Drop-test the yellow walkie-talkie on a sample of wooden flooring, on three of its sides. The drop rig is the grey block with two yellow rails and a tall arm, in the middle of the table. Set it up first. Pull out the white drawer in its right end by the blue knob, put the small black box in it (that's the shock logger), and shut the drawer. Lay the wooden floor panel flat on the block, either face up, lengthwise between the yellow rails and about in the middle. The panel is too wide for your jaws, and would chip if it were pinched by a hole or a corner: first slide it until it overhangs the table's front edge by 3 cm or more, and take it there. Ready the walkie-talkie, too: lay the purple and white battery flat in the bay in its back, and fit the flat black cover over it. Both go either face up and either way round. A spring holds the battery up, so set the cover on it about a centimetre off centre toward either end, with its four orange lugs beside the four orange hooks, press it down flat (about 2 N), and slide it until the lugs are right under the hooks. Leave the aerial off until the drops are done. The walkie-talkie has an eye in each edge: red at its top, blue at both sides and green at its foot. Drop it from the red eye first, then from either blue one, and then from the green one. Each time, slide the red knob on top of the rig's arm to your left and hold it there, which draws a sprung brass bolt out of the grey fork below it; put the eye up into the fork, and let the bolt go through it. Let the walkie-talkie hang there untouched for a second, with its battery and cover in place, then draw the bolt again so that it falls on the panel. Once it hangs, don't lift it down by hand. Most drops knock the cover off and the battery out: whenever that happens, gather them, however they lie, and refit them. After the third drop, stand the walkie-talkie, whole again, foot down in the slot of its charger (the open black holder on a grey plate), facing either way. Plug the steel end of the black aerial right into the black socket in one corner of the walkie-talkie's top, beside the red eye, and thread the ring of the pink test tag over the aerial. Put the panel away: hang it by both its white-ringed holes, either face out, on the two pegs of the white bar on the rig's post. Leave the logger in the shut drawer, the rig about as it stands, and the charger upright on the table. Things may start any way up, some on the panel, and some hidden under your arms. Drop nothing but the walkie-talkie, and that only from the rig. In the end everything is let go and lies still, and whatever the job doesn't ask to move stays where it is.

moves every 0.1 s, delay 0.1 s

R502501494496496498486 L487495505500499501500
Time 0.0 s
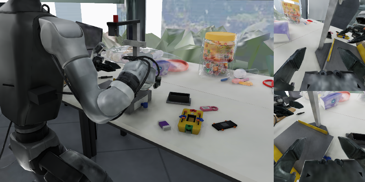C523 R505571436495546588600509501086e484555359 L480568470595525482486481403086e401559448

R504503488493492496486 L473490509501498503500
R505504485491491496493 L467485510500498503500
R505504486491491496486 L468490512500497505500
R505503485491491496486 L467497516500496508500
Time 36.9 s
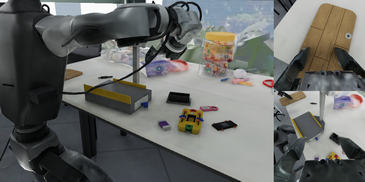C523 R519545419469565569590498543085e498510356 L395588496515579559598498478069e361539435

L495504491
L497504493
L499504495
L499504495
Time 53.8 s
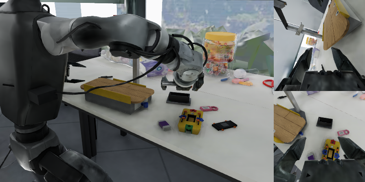C523 R536567410504564576600499495085e498516354 L448570461599511502490594467052e369535451

R526530487500520500500 L501486504479493506511
R523526487499518500500 L501489504481494505508
R519522489499515500500 L501491503484495504500
R512513492499509500500 L501495503491497503500
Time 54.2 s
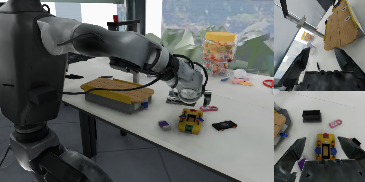C523 R544577407522564574596500472085e498522354 L448565461598518505488583445064e368528452

R505506496500504500500 L500494503488496504507
R502502498 L500493503484494505507
L500491503479493507511
L500491503478493507508
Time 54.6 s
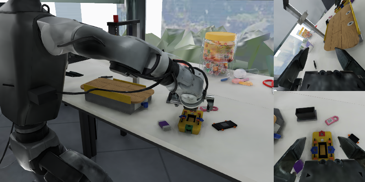C523 R546579405526564572594499467085e499524354 L448563462596525507487570430074e368523453

L500492503478493507508
L500492503478493506505
L500493503478493506505
L500494503477493507500
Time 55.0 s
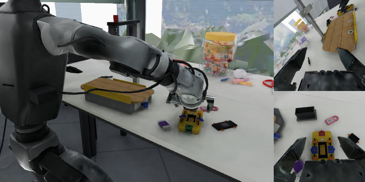C523 R546579405526564572594499467085e499525354 L448560462594534507488552415082e369517454

L500496503477493507500
L500496503478493507500
L500498503478493506500
L500500503478493506500
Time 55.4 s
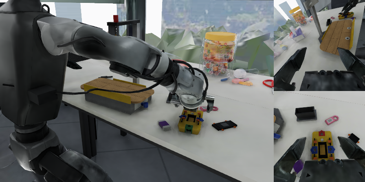C523 R546579405526564572594500467085e499525354 L448559462590543504492526404083e371511455

L501501503478493506500
L500502503479494507500
L500501502486496505500
L499501502494498503500
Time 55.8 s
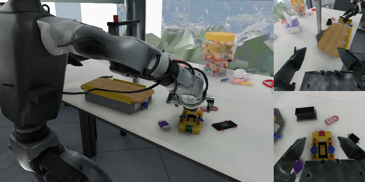C523 R546579405526564572594500467085e499525354 L448559463587549499499501400083e371509455

L500500502
L500499502
L500498502
L501498502
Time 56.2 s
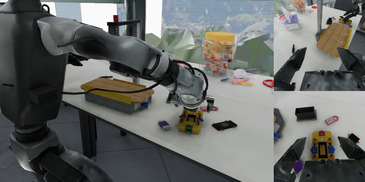C523 R546579405526564572594500467085e499525354 L448560463586551499500497400083e371509455

L501498502
hold
hold
hold
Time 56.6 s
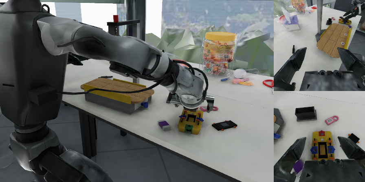C523 R546579405526564572594500467085e499525354 L448559463586551499500498400083e372508455

hold
hold
R502506504500500500491
R503511507500500500491
R504514506498500499495
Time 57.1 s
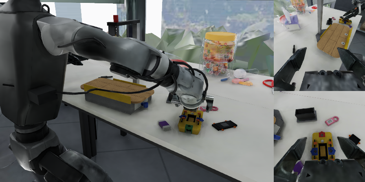C523 R546580408526562574594500467077e499526355 L448559463586551499500498400083e372508455

R503513502
R502510501
R502510500
R501509500
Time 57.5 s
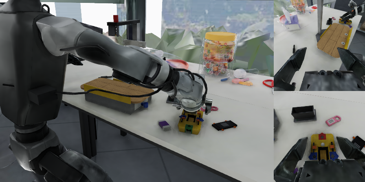C523 R547583409526563573594499466077e499530357 L448559463586551499500498400083e372508455

R501509501
R501508502
R500507502
R500504500
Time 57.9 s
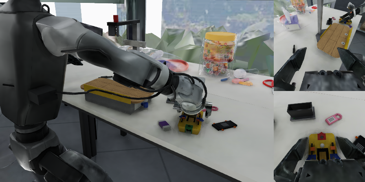C523 R548586409527564572594499466077e500532359 L448559463586551499500498400083e372508455

hold
R499501500500499500460
R498501500500499500460
R498501500500499500460
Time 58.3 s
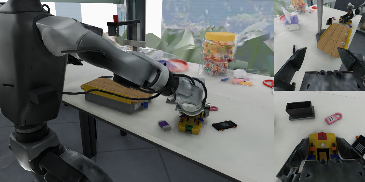C523 R548587409527564572594499466064e500533359 L448559463586551499500498400083e372508455

R498501500500499500460
R499501500499500500460
hold
hold
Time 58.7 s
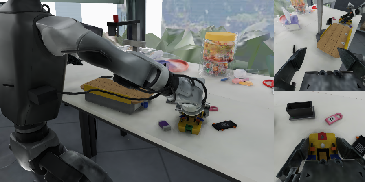C523 R548587409527564572594498466064e500532359 L448559463586551499500498400083e372508455

hold
hold
R496485501500499500490
R492469503500497501490
R482465513502493501490
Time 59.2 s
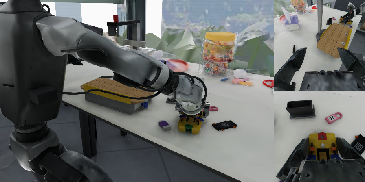C523 R547585408526566570594498467064e500530358 L448559463586551499500498400083e372508455

R475466524504489500490
R469473526503486500490
R468476525503485499490
R467479526503485499490
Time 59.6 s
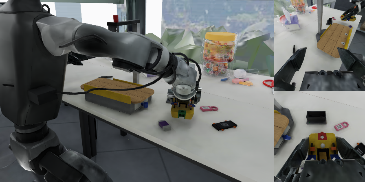C523 R537575414514567573598499482064e499522355 L448559463586551499500498400083e372508455

R466480526503485499490
R478485519503490499490
R478487518503490498490
R475487521503488498490
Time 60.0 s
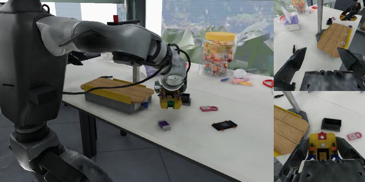C523 R528572420504566575600500495064e499519355 L448559463586551499500498400083e372508455

R468485525503485498490
R467486525502484498490
R464489525502484499490
R464491524502484499490
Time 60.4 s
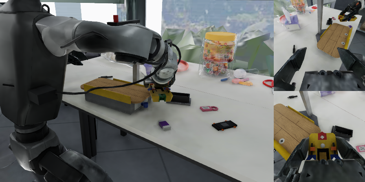C523 R517569427492565576599499512064e500519357 L448559463586551499500498400083e372508455

R463495522502484500490
R464498522501484500490
R466499521501485499490
R477499514501490499490
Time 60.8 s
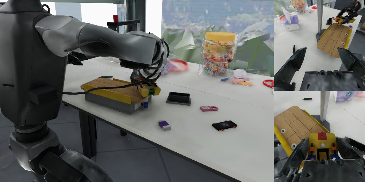C523 R505568435477564573595499530064e502523360 L448559463586551499500498400083e372508455

R482501511501492499490
R484502512502492499490
R483501513503492500490
R486501511502493499490
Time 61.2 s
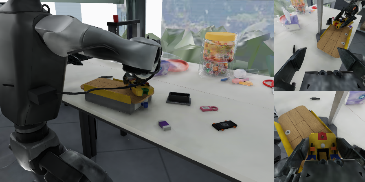C523 R498570439470565570592500539064e503526364 L448559463586551499500498400083e372508455

R489500510502494499490
R492498508502496499490
R496499506502498500490
R498501505503498500490e499509502
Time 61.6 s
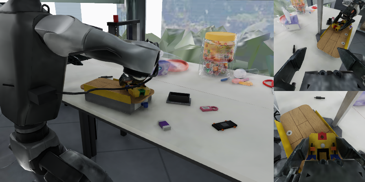C523 R494572441467565568590500544064e503529366 L448559463586551499500498400083e372508455

R498502506503499500490e498510502
R499501506504499499490
R500500505
R500500504
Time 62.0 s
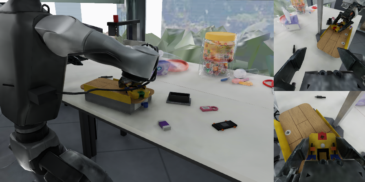C523 R494574441466564569589499545064e503531367 L448559463586551499500498400083e372508455

R499499503
R499499502501500500514
R499499502501500500514
R499499502501500500512
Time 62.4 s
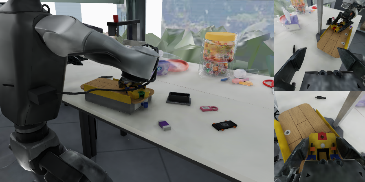C523 R494574441466564569589499545070e503531367 L448559463586551499500498400083e372508455

R499498503
R500498502
R500498502
R500497502
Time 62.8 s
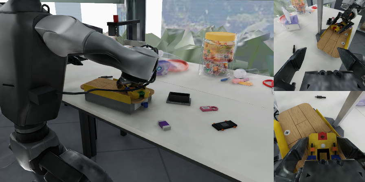C523 R494574442466564569589499545077e503532367 L448559463586551499500498400083e372508455

R500498501
hold
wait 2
R503482493
R507465486
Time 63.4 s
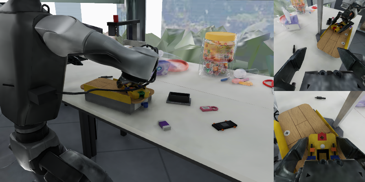C523 R494573442467564569589498545077e503530366 L448559463586551499500498400083e372508455

R511468476497500500494
R512479471495501501494
R515488467494502500500
R516494467494502499493
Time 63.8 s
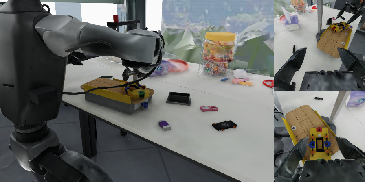C523 R500564433470568567590497544072e502520360 L448559463586551499500498400083e372508455

R516499467495502499494
R518502467495502499500
R514500479497502499500
R515503479497502499494
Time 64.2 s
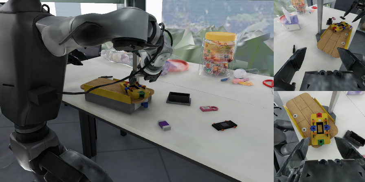C523 R506564421472573562591498542066e498511355 L448559463586551499500498400083e372508455

R517509472495503499494
R522512464493504498500
R515507475496503499500
R516510474495503499500
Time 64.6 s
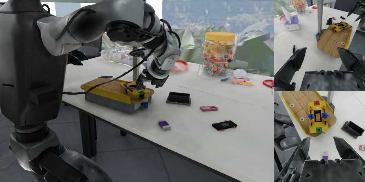C523 R512566411476577558591498541061e496506354 L448559463586551499500498400083e372508455

R518514470494503499500
R521517465493504498500
R517513472494503498500
R513513476495503499500
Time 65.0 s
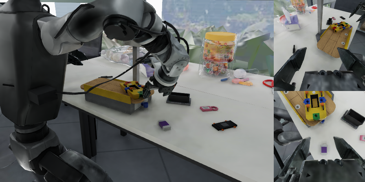C523 R516569403478580555592499539061e496506354 L448559463586551499500498400083e372508455

R512514478495503499500
R511515478495503499500
R510513481495502499500
R508511483495502499500
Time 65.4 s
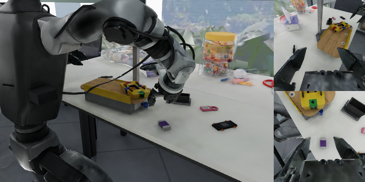C523 R520573398480582553593498538061e496508353 L448559463586551499500498400083e372508455

R506509484496502500500
R506508485496502500500
R505508486497502500500
R505508486496502500500
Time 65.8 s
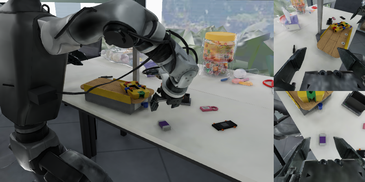C523 R521575395481583552593498537061e496509353 L448559463586551499500498400083e372508455

R505508487496502500500
R504507489497502500500
R503505491497502500500
R502503492498502500500
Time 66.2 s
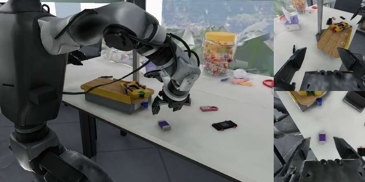C523 R522577394481584551593498537061e497510353 L448559463586551499500498400083e372508455

R502504492497502500500
R502503492498502501500
R502503492497502501500
R501502494
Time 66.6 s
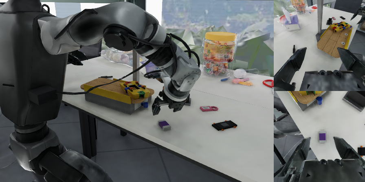C523 R523577393482585550593499536061e497510353 L448559463586551499500498400083e372508455

R500502497
R500501498
hold
hold
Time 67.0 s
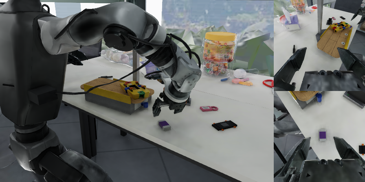C523 R523577392482585549593500536061e497511353 L448559463586551499500498400083e372508455

R501508502500501500481
R502515504500501499481
R503517504500501499489
R504514503500501498493
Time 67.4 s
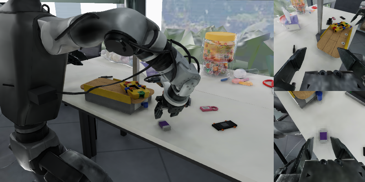C523 R522581393481585549594501535043e497513353 L448559463586551499500498400083e372508455

R503511502500501498494
R502509502
R502507502
R502507502
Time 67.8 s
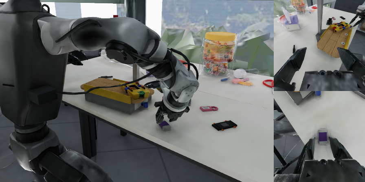C523 R523585393482585550594500534036e498517353 L448559463586551499500498400083e372508455

R501508502
R501508503
R501505502
R501503501
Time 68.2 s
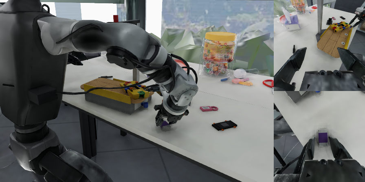C523 R523587394482585550594500534036e498519353 L448559463586551499500498400083e372508455

hold
hold
hold
R501500501500500500464
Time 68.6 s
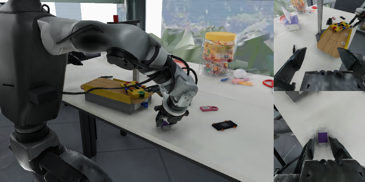C523 R523588394483585549594500534036e498520353 L448559463586551499500498400083e372508455

R501500501500500500464
R500500501500500500477
R500500501500500500477
R500500501500500500477
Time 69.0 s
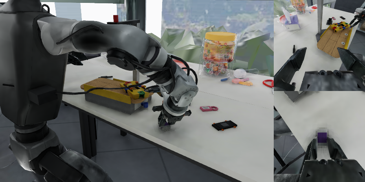C523 R523588394483585549594499534023e498520353 L448559463586551499500498400083e372508455

hold
hold
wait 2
R498483502
R497467504
